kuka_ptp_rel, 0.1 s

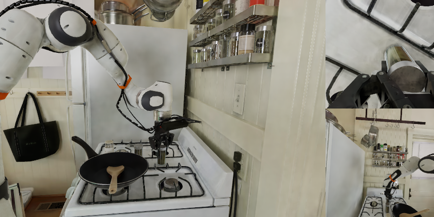R joints 10 32 -9 -107 8 138 -92, 641 16 57, 0 0 -100, -100 3 0, 44. Camera 76 -650 438, 64 75 -18, 77 -64 3

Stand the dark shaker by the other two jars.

GRIP(4.9)
